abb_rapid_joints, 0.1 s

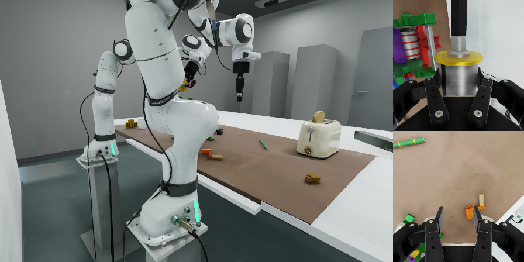R joints 14 -26 -2 -130 -1 104 70, 408 -313 272, 1 0 -100, -82 -57 -1, 48. L joints -22 13 -17 -80 -18 61 56, 349 83 325, -62 2 -79, -78 9 62, 57. Camera -346 -914 327, 62 75 -22, 77 -64 0
T_ROB_R: MoveAbsJ [14.2,-26.1,-2.4,-129.7,-0.7,103.8,69.8], vmax, fine, tool0;
T_ROB_R: g_MoveTo 48.4;
T_ROB_L: MoveAbsJ [-22.0,12.9,-17.0,-80.1,-17.8,61.1,55.9], vmax, fine, tool0;
T_ROB_L: g_MoveTo 56.9;

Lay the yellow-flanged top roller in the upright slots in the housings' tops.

T_ROB_R: g_MoveTo 47.8;
T_ROB_L: MoveAbsJ [-23.0,23.7,-17.4,-67.4,-19.1,55.4,49.7], vmax, fine, tool0;
T_ROB_L: g_MoveTo 17.1;
